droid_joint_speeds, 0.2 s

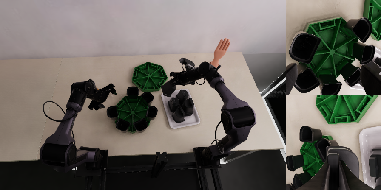R joints 11 98 -75 37 58 -4, 358 -125 229, 24 56 -79, 4 -82 -57, 11. L joints -10 71 -60 -15 65 -42, 260 221 220, 27 -31 -91, 57 -71 41, 90. Camera -178 41 1010, 50 0 -86, -1 -100 -1

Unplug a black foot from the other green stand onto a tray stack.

[0.04, -0.11, 0.00, -0.58, -0.03, -0.12, 1.00, -0.60, 0.08, 0.36, 0.72, -0.36, -0.35, 0.10]
